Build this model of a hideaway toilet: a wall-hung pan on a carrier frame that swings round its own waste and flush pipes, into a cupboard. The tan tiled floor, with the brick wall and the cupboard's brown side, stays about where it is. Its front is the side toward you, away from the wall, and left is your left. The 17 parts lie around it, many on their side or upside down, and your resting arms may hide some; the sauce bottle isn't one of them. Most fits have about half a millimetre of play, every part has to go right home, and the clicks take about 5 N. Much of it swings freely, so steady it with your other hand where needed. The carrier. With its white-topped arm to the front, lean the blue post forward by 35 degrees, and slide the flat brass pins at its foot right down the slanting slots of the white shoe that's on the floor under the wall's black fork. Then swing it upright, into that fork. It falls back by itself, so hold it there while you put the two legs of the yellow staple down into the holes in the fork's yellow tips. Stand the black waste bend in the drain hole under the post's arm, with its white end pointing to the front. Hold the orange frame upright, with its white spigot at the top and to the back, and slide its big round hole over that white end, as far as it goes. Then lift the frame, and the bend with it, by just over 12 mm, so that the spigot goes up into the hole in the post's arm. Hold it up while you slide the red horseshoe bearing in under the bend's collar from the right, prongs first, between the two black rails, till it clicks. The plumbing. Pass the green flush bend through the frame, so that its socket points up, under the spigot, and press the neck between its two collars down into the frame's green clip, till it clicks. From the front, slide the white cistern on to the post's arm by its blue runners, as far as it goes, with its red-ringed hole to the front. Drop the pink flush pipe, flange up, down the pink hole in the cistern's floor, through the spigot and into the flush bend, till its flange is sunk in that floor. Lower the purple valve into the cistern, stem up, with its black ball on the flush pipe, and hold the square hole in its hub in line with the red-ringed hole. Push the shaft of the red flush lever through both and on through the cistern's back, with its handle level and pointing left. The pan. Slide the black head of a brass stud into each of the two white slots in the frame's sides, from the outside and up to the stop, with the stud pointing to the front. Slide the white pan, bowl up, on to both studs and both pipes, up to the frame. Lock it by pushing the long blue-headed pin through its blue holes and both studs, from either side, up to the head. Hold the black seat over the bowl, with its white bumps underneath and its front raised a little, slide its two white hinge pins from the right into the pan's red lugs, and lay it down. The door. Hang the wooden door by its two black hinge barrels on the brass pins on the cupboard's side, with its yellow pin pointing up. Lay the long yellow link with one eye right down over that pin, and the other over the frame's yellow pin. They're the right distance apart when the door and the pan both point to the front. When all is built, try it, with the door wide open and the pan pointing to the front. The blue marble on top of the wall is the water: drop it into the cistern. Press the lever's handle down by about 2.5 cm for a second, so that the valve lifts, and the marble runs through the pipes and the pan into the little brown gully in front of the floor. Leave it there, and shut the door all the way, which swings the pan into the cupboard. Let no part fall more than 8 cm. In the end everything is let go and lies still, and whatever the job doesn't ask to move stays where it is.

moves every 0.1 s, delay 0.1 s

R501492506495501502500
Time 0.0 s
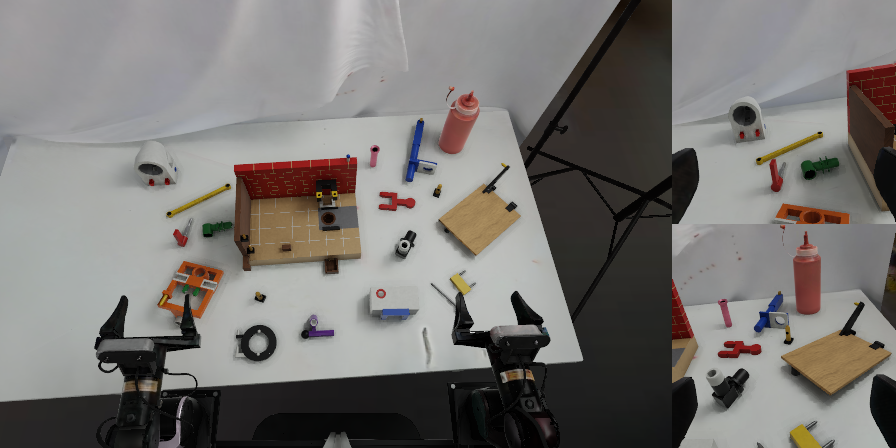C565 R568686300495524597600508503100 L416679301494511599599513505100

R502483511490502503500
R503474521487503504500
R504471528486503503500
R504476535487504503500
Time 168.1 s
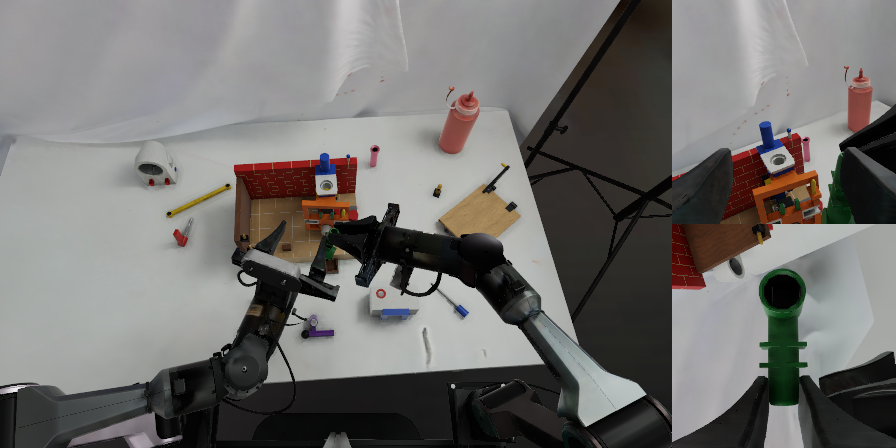C565 R497655319410527533460474412017 L484648320531515594594510467061

L514477525505510500500
L517486525504513504500
L519494528504515507500
L516502531502516510500
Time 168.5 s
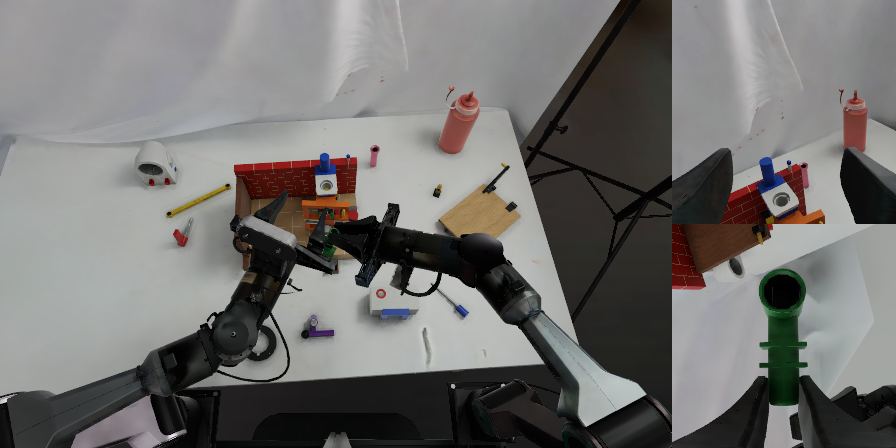C565 R497655319410527533460473412017 L486641329540511591591512459061

L513508531500517511500
L505515529497517512500
L499521527495517513500
R495507496503496495490 L490526523492515514500
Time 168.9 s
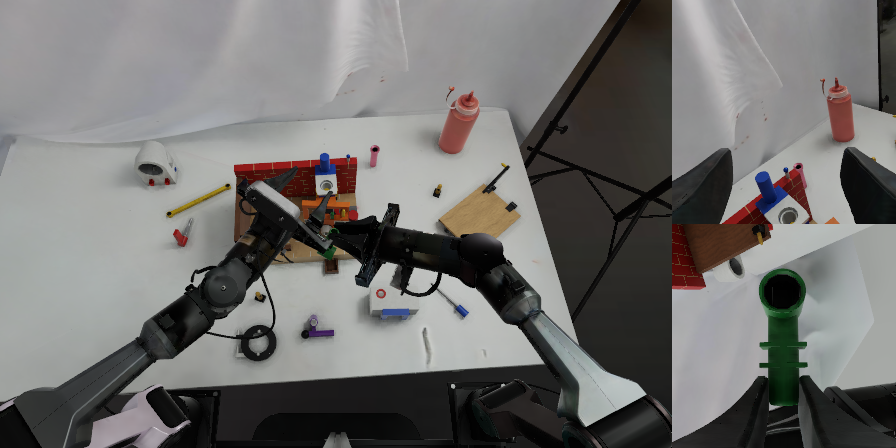C565 R497655319410527533460473412017 L488644340553518583580523444061

R491514493505492490490 L484530520490514514500
R492513493505492490490 L487523513492510510500
R491515494506491489490 L484523509491508510500
R490517493507490488490 L478525507490508510500
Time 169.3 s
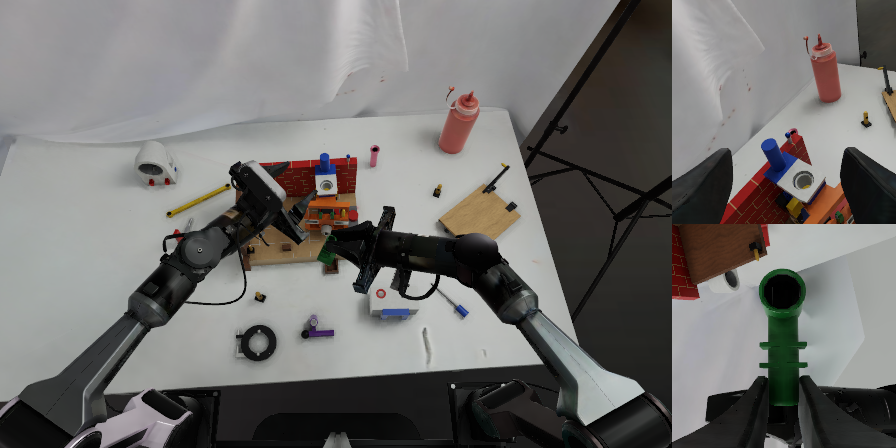C565 R495659317410534528464480409017 L482654345560535572567527431061

R491516494507490489490 L478524507490507509500
R492517494507489489490 L474526504488506508500
R492517494508488488490 L471526502487506509500
R492516493507488489490 L472525500487505508500
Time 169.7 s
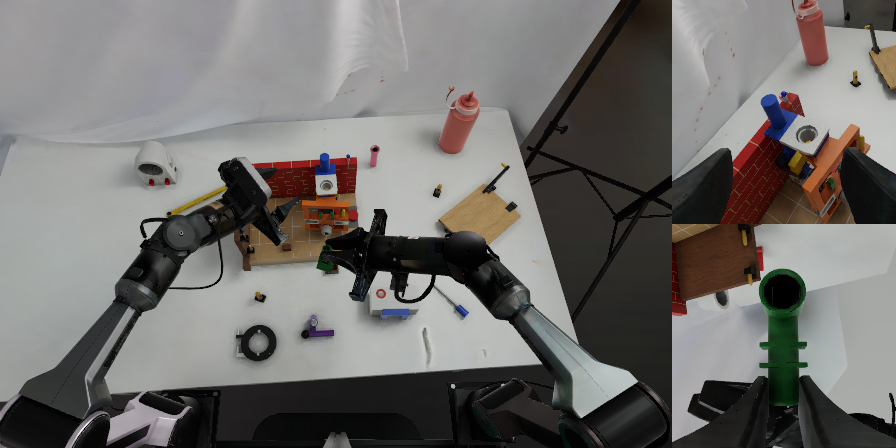C565 R493663314412541522471488405017 L474661346560547564561525425061

R493517493508488488490 L469525497486504508500
R493518493508488488490 L467525495485503507500
R494517493508488488490 L467523494485503506500
R495518493508487488490 L466522491484503505500
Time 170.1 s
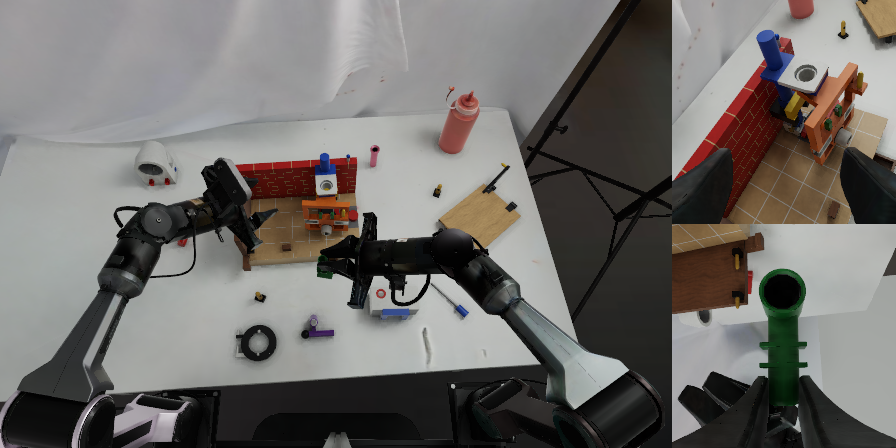C565 R491668312415550515481498402017 L464669345558561554555520419061

R495520493509486487490 L465522488483502505500
R496517495508488489490 L472517489486502504500
R497518496508487488490 L477515484486502501500
R498521495509486486490 L480513478486501499500
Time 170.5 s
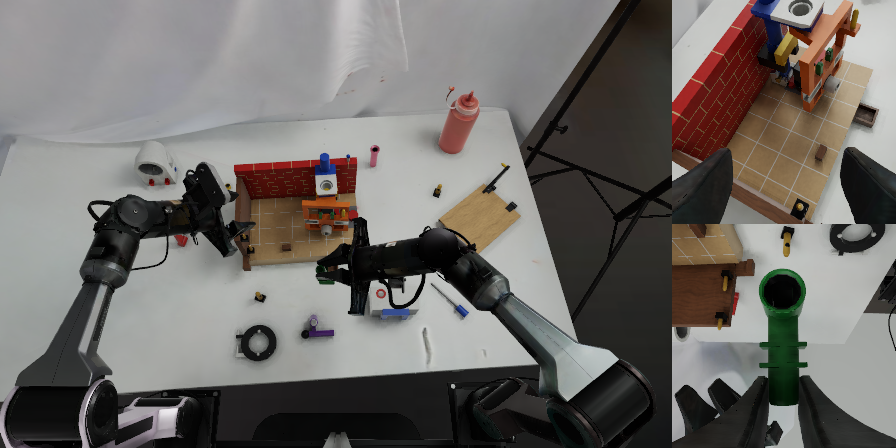C565 R490673309420559509494507400017 L453675341555572542552510415061

R499523495511484484490 L496507477490502495500
R500524496512483484490 L512502478494502492500
R501524497512483484490 L514498485498502493500
R501523498512483484490 L510497492499501495500
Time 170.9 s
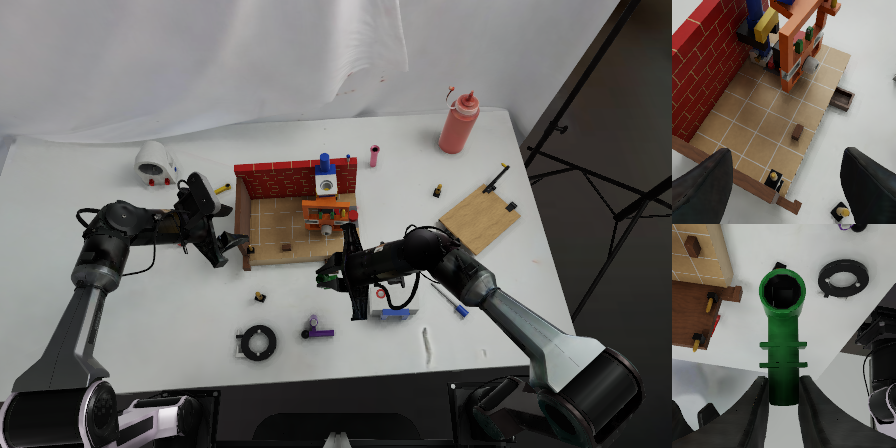C565 R490680307429570504511517402017 L451678335559573535552500414061

R502522500512483484490 L505497497
R503521501512483484490 L503498498
R504521503512482484490 L503498498
R504520504513482484490 L503498498
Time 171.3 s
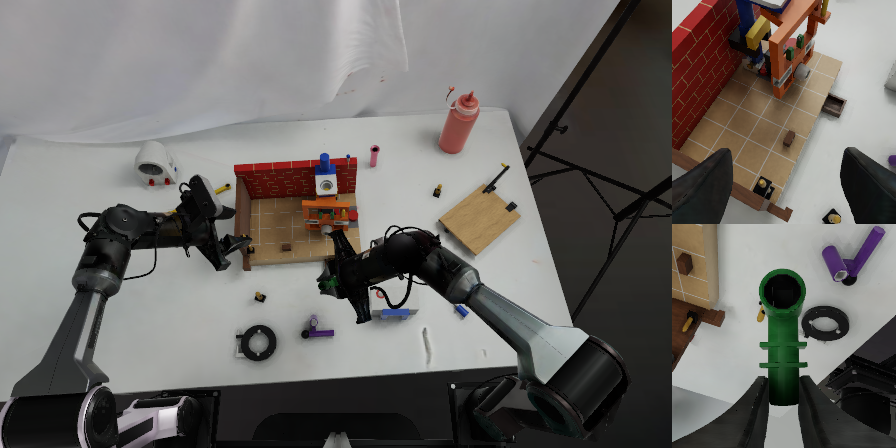C565 R491687306440580502530524408017 L453677334560572535551499414061

R504519506513482484490 L502499499
R505518507513483484490 L501499499
R505516508513483484490
R505515510513483484490
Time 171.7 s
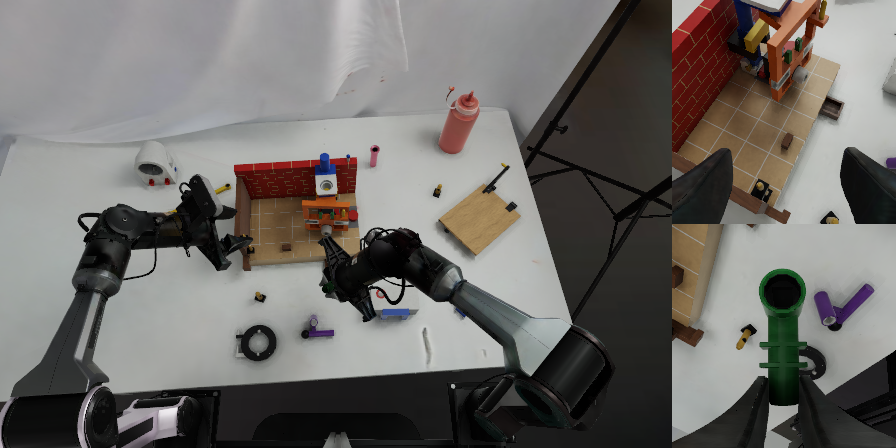C565 R493693306454589502550528418017 L453677333561571535551498414061

R504514511513482484490
R504513512514482484490
R504512513514482484490
R503510515514483484490
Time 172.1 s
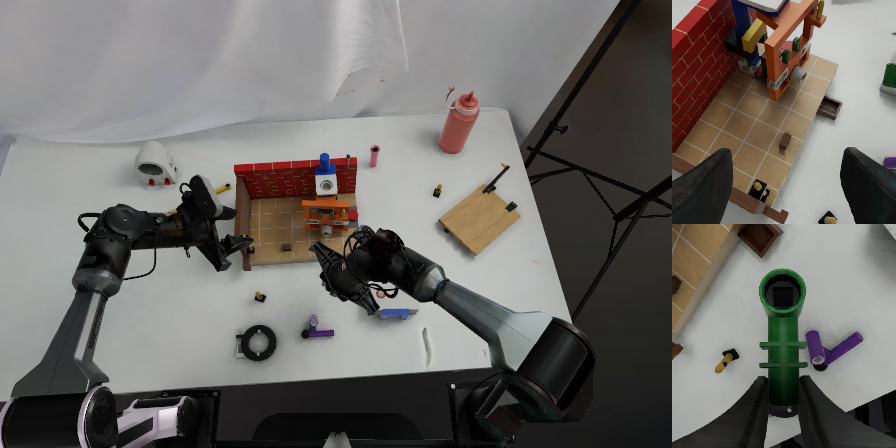C565 R495697309468594508568529432017 L453677333561571534551498414061

R502509516514483484490
R502507517514483485490
R501506518514483485490
R500504519514483485490
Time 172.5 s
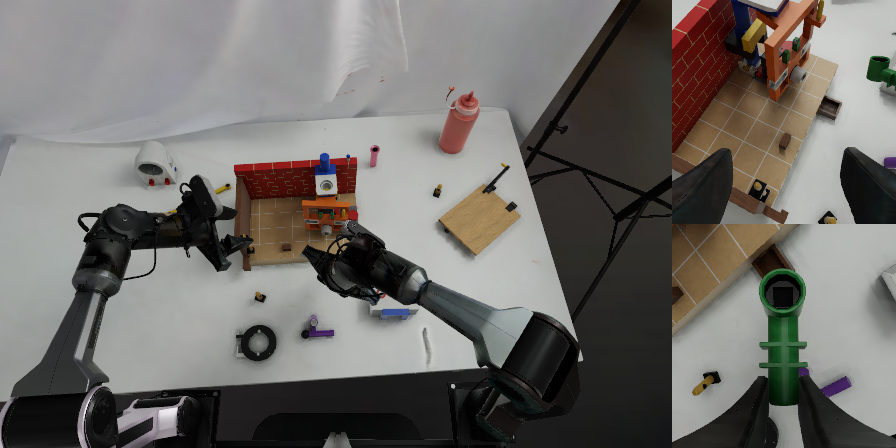C565 R496699312480597517582526449017 L453677333561571534551498414061

R498502519515483484490
R497501519515483484490
R496499520516483485490
R495498521516483485490
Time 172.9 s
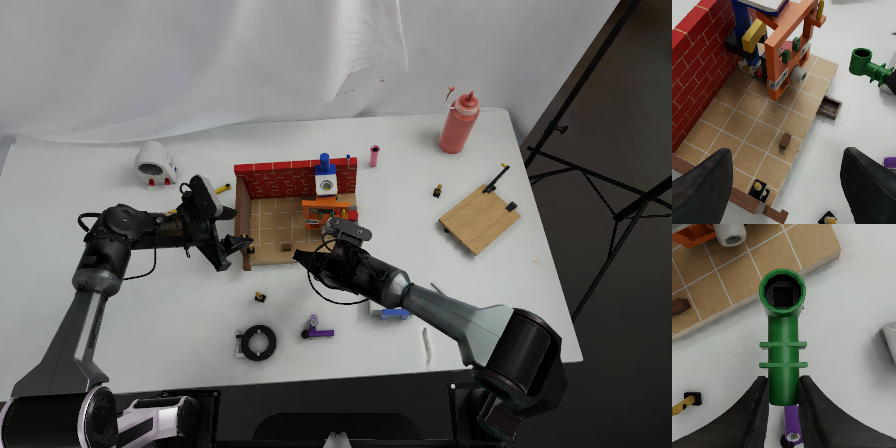C565 R495700317491595528592519467017 L453677333561571534551498414061

R493495521516484485490
R492494520515485486490
R493495516511488489490
R496497514508491492490
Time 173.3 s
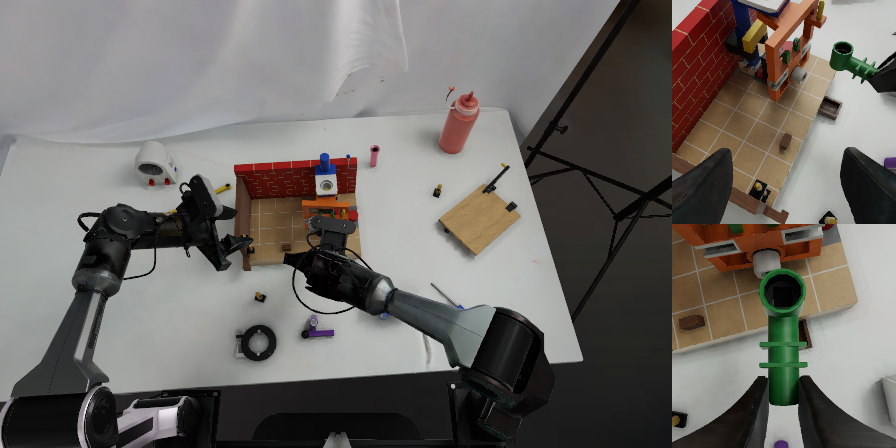C565 R493699323497591542598511484017 L453677333561571534551498414061

R497498513506494494490
R497498514505495495490
R497497514504495495490
R498497514504495495490
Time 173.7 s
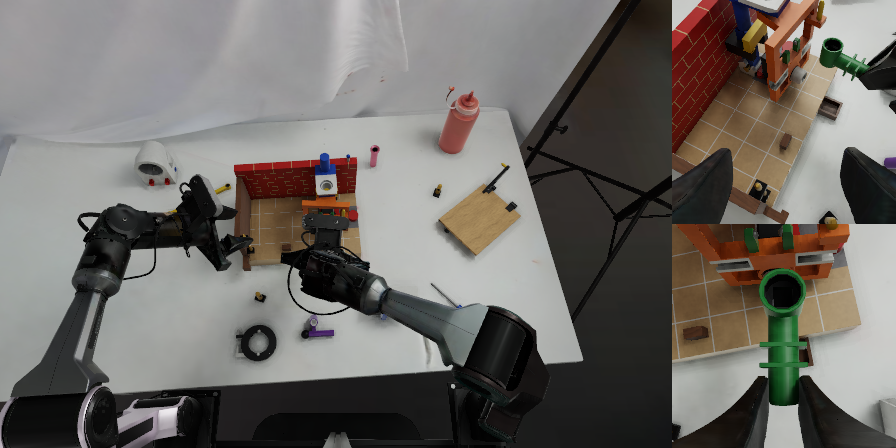C565 R492699325499589546599507489017 L453677333561571534551498414061

R499498514504496495490
R500498512504497496490
R500499510503498497490
R500499508502498497490
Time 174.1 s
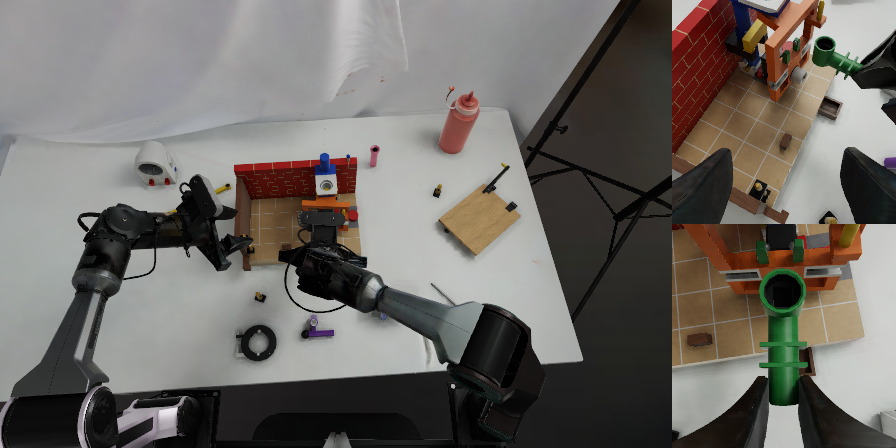C565 R492698327499588548600505492017 L453677333561571534551498414061

R500499507502498497490
R501499507502498497490
R501500507502498497490
R501500505502498498490
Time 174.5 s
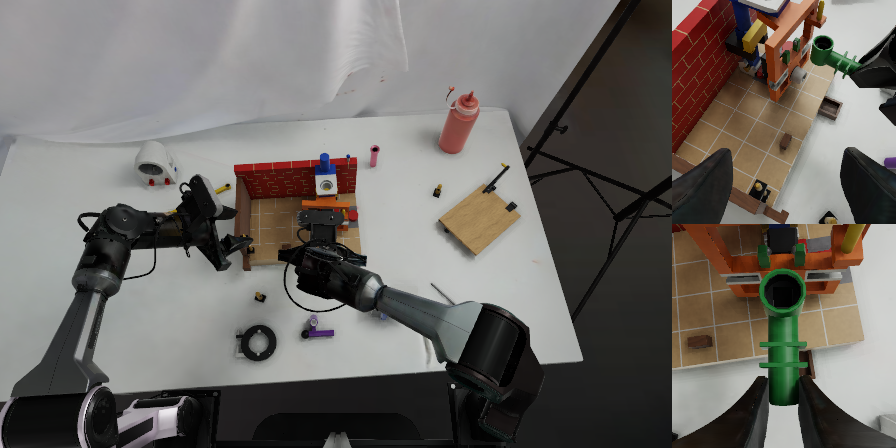C565 R492698328500588548600504493017 L453677333561571534551498414061

R500500503
R500499502
hold
hold
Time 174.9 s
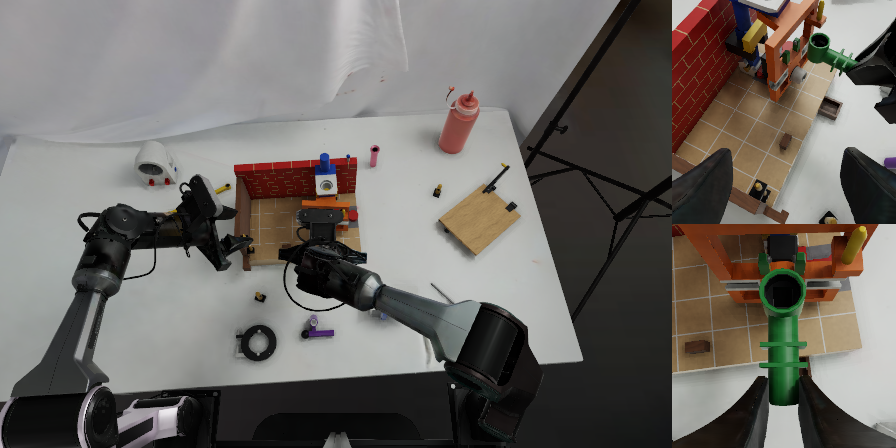C565 R492698329500587549600503494017 L453677333561571534551498414061

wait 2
R500500502
R500499504
R500499506500501500490
R500499507
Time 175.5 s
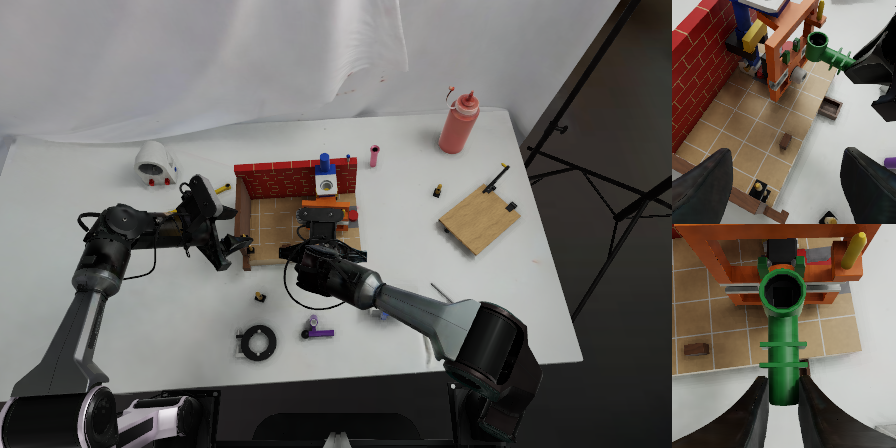C565 R492698330501587550600503494017 L453677333561571534551498414061

R500499504
hold
hold
hold
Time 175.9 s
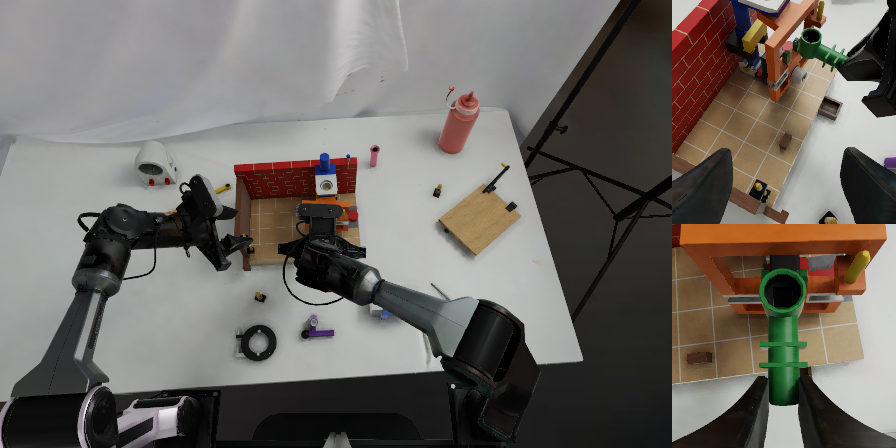C565 R492698332500587550600503494017 L453677333561571534551498414061

hold
R500501498500500499490
R499501498
R500501505
R501500512
R501500517501500500490
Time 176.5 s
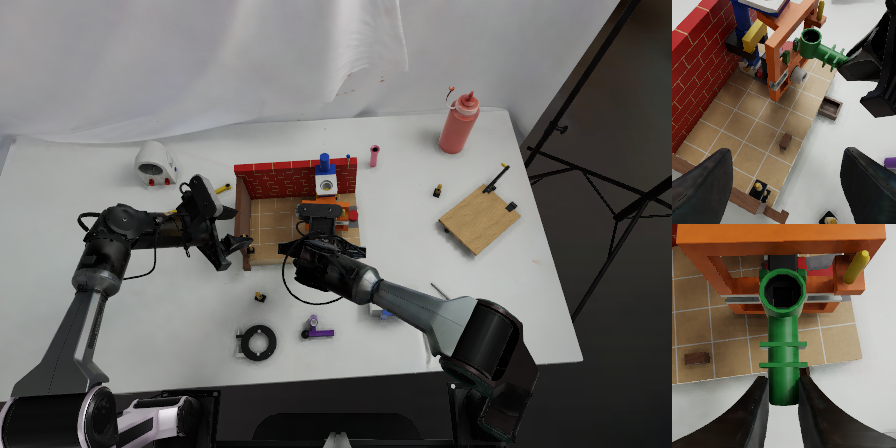C565 R492698332501587550600502494017 L453677333561571534551498414061

R502500518
R502500518
R501500517
R500500512
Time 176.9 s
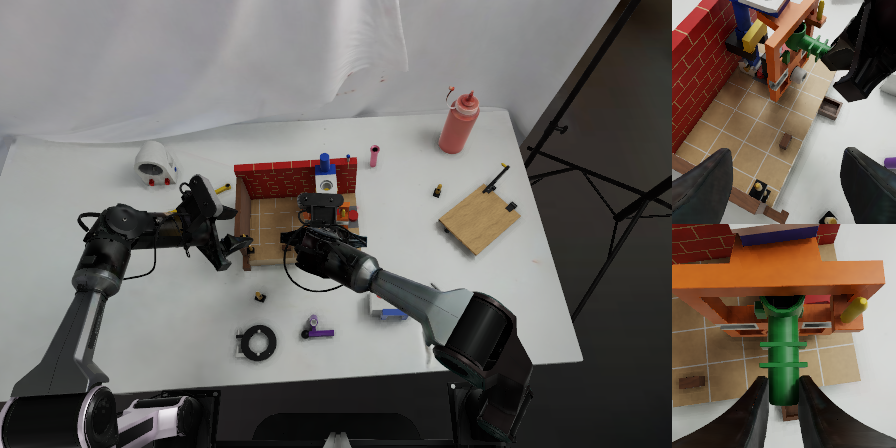C565 R493698338502586550600501493017 L453677333561571534551498414061

R500500510
R500500510
R500500510
R499500507
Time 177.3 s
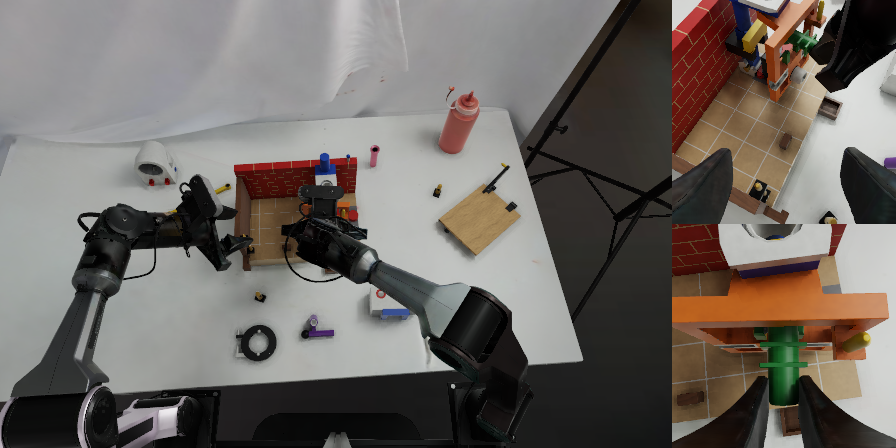C565 R493698342502586550600501493017 L453677333561571534551498414061

R499500507
R499500507
R500500509
R501500509
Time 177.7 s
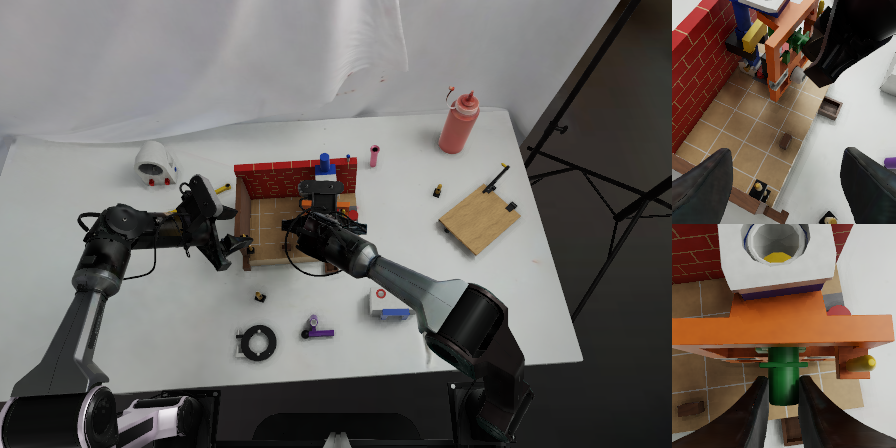C565 R493698344502586550600501493017 L453677333561571534551498414061

R500500506
R500500503
hold
hold
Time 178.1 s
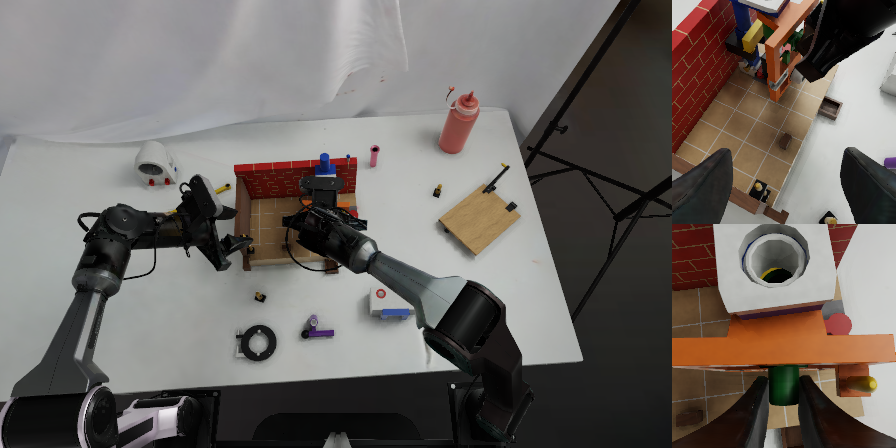C565 R493698346502587550600502493017 L453677333561571534551498414061

hold
R499499500
R498499500501500502490
R498499501
R498499501
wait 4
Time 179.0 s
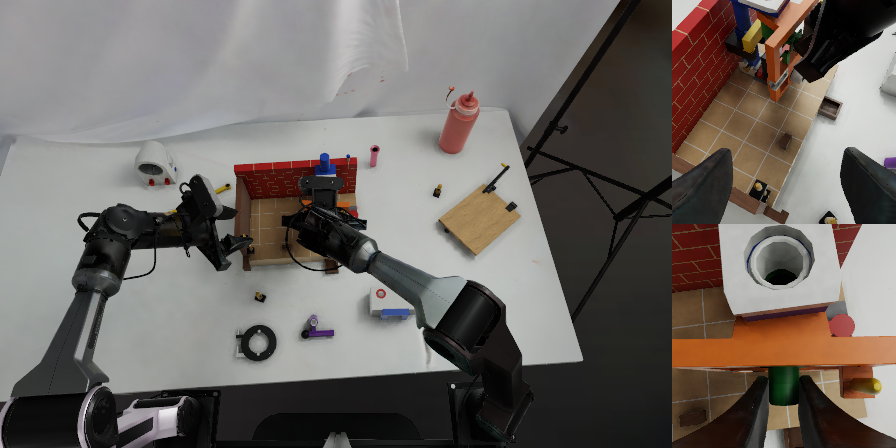C565 R493698347501586550600502494017 L453677333561571534551498414061

hold
hold
hold
hold
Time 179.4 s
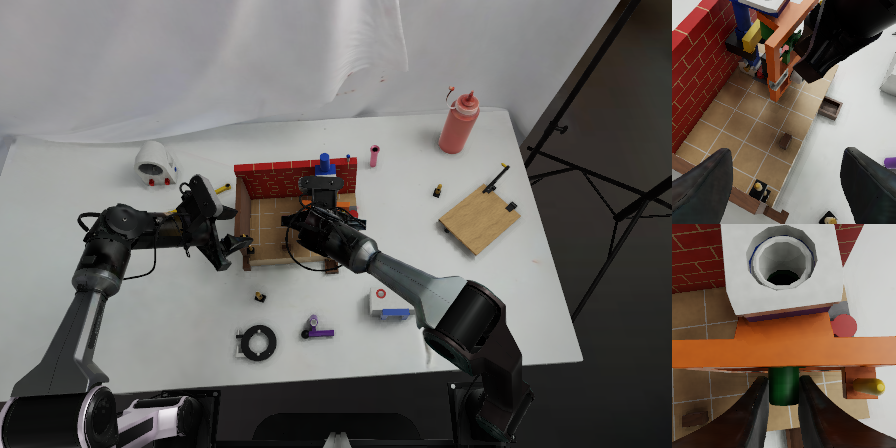C565 R493698347501586551600503493017 L453677333561571534551498414061

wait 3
R500502500
R500505500
R500504500
hold
hold
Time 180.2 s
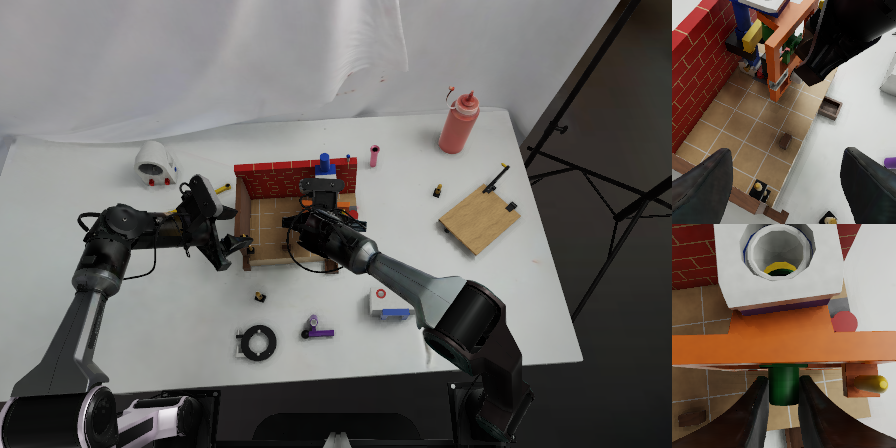C565 R493700346501586550600503493017 L453677333561571534551498414061

hold
R500504500
R501508499499500499490
R501511498
R501512498
